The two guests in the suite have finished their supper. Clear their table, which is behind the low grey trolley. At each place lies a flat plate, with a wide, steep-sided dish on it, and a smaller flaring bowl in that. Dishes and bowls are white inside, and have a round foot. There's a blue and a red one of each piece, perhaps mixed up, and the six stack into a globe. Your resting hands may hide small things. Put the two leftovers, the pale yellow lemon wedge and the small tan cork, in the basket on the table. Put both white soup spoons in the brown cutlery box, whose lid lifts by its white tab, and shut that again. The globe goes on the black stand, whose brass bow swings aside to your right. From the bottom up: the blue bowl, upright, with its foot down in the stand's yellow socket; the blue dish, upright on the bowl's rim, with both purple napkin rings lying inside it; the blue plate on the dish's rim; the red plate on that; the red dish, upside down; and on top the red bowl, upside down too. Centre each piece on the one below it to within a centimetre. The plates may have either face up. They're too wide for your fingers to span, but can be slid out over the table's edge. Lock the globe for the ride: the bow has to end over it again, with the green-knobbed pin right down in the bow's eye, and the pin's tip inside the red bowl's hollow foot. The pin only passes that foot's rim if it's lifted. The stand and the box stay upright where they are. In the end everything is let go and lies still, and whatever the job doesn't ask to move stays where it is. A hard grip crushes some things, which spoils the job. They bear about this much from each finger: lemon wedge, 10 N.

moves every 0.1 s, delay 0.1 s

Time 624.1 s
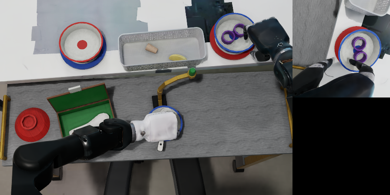C574 R568730355492598518463480591034e598701266 L511773306498592540600506492030e435708271

L502495504501502499512
L502495505501503499508
L502495508503507498505
L503495509503510497500
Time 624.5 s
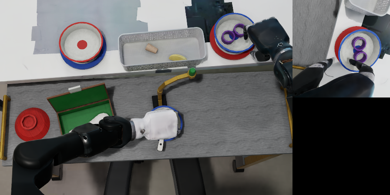C574 R568730355492598518463480591034e598701266 L512772308502591541599503489037e437706272

L503496509503510498500
L502497509503509498500
L502498506502506499500
L501499504502503500500e508492507
